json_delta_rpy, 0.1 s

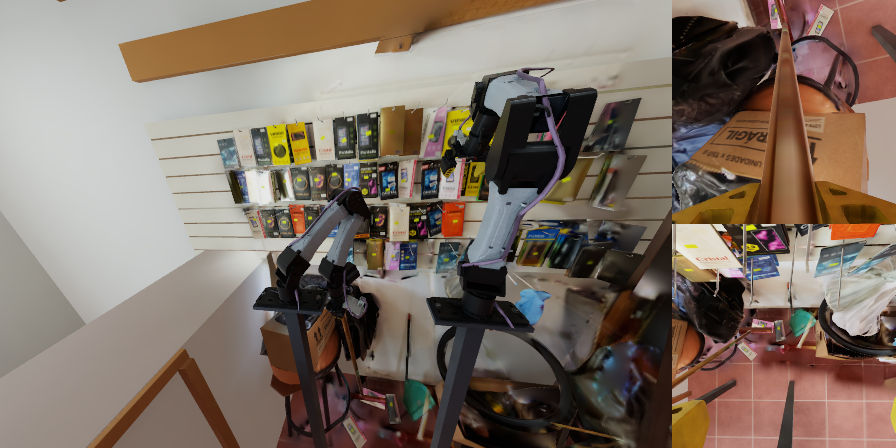R 277 -286 571, 49 2 -87, 2 -100 -1, 82. L 162 129 53, 24 -5 -97, -93 26 -24, 22. Camera -416 12 672, 91 18 -36, 16 -98 -7

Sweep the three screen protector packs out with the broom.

{"right": {"grip": 0.88}, "left": {"position": {"x": -3.4, "y": -4.1, "z": -4.9}, "rotation": {"roll": 0.6, "pitch": -0.4, "yaw": 1.6}, "grip": 0.00}}
